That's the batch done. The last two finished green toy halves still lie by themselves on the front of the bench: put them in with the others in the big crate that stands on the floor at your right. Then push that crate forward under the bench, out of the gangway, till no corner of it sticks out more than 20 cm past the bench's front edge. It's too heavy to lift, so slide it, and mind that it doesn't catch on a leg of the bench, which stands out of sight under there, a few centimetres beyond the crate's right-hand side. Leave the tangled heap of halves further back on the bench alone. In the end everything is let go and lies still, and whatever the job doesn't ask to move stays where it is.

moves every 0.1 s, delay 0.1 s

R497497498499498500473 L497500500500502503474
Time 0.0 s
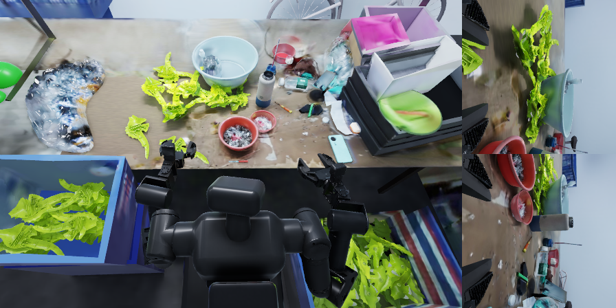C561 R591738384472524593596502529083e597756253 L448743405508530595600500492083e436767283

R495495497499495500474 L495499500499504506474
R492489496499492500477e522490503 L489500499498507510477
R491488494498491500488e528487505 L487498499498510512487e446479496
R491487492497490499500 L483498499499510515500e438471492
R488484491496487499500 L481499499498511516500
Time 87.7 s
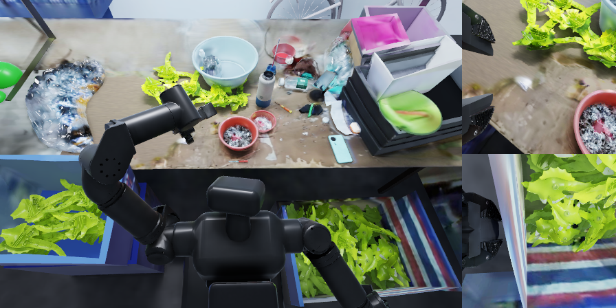C561 R693846238562574526576435503000e611726232 L453718398480587544551548429059e427632314

R497497547508495500500
R498497547507495500500
R498497548507495500500
R498496549508495500500
R497496551508495500500
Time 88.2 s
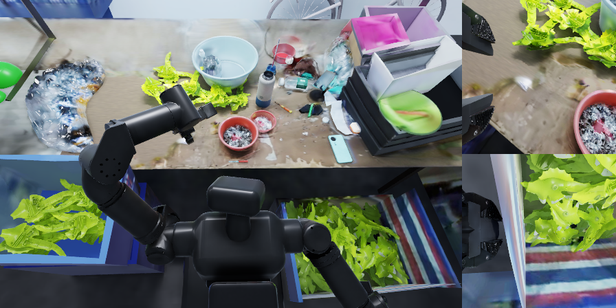C561 R692846242562573527575434503000e611724232 L453718398480587544551548429059e427632314

R498496551508496500500
R498495550508496500500e501500501
R497494548508496500500e500500500
R498494547508496499500
R498494544507496499500
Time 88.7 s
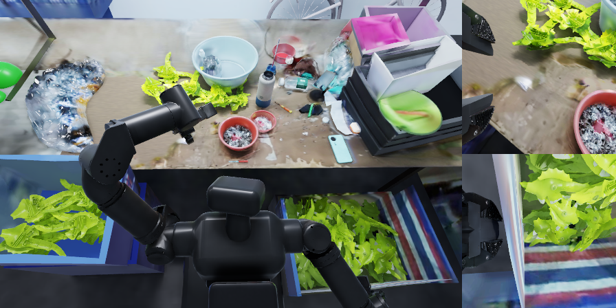C561 R691845248563573528575434503000e611723231 L453718398480587544551548429059e427632314

R498494543507496500500
R498495543507496500500
R499495544507496499500
R498494544507496500500
R498494544508496500500
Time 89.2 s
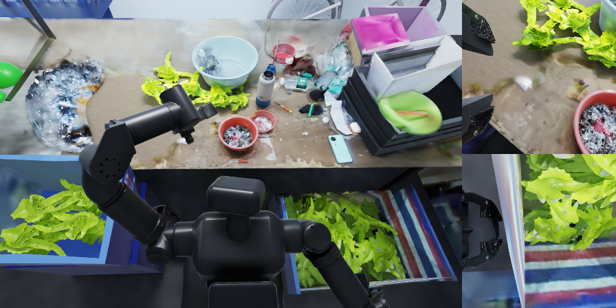C561 R691845250563572527575433503000e612722231 L453718398480587544551548429059e427632314

R498493542508495500500
R498493539508496500500
R498493538508496500500
R500500500500500500500
R500500500
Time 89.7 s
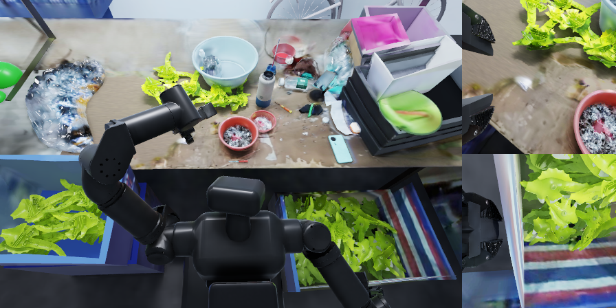C561 R690845251563572528575434503000e612721230 L453718398480587544551548429059e427632314

R500499503
R500499504
R500499504
R501499504
R501499504
R501499504
R501499504
R501499504
R500499504
R500499503
R501503503
R501507502
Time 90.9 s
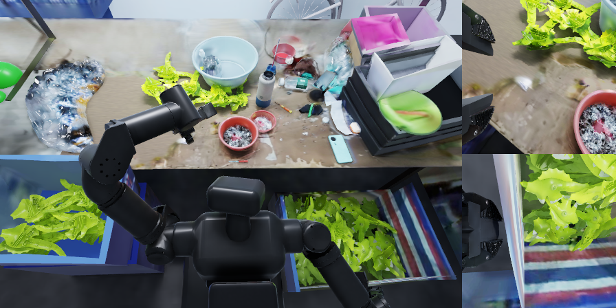C561 R690845251563572528575434503000e612722231 L453718398480587544551548429059e427632314

R500509501
R499510500
R499510500
R499510499
R499510499
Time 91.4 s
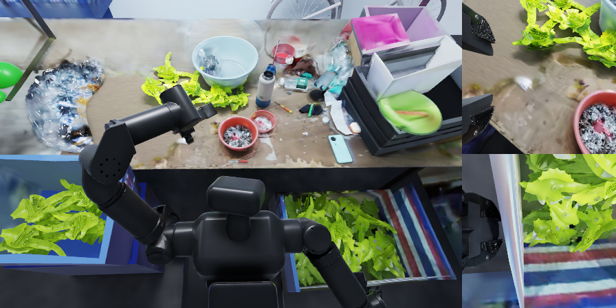C561 R691849251563572529574433503000e611727233 L453718398480587544551548429059e427632314

R500511498500501500500
R500511498
R499506502
R499501506501499499500
R500498509
